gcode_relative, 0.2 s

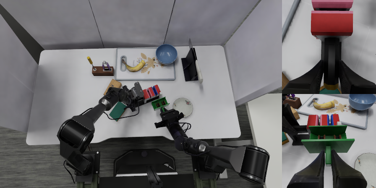R 239 -92 131, 77 28 -57, 34 -94 0, 9. L 315 56 72, 13 -32 -94, -93 -36 0, 25. Camera 59 30 998, 30 -1 -95, -2 -100 0

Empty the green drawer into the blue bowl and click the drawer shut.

T1 G91 G1 X37.2 Y-0.1 Z27.2 A2.1 B-1.8 C-4.7 S0.0
T2 G91 G1 X0.0 Y0.0 Z0.0 A0.0 B0.1 C0.1 S0.0
